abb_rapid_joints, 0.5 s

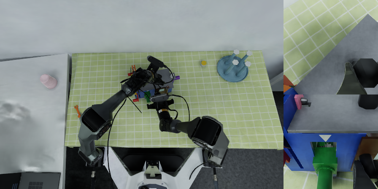R joints 61 110 -40 63 -47 -25, 316 -37 67, 84 17 -51, 19 -98 0, 16. L joints -41 112 -94 6 45 -12, 393 -25 152, 41 -28 -87, -56 -83 1, 34. Camera -4 -1 999, 33 5 -94, 0 -100 -6
T_ROB_R: MoveAbsJ [61.0,109.8,-39.8,63.5,-46.8,-25.4], vmax, fine, tool0;
T_ROB_R: g_MoveTo 15.8;
T_ROB_L: MoveAbsJ [-41.0,111.9,-94.4,6.1,45.4,-11.6], vmax, fine, tool0;
T_ROB_L: g_MoveTo 33.8;

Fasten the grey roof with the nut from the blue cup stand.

T_ROB_R: MoveAbsJ [61.1,109.8,-39.7,63.5,-46.8,-25.4], vmax, fine, tool0;
T_ROB_R: g_MoveTo 27.1;
T_ROB_L: MoveAbsJ [-40.9,111.9,-93.7,6.1,44.6,-11.6], vmax, fine, tool0;
T_ROB_L: g_MoveTo 47.2;
